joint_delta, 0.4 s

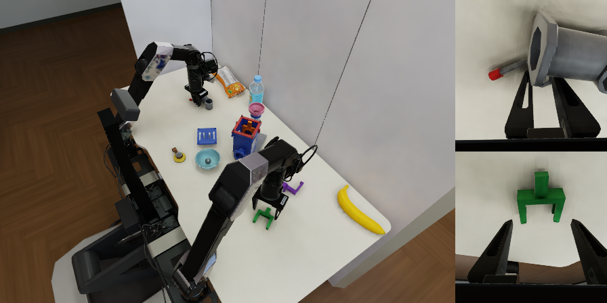R joints 9 123 -103 83 -6 -16, 297 -292 54, -17 -14 -98, 46 -88 5, 69. L joints 0 131 -106 67 0 -14, 378 335 15, 0 -1 -100, 25 -97 0, 23. Camera -15 -563 831, 34 54 -77, 85 -53 0

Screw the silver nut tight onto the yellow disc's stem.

R500500500500500500501 L454482468549497386477
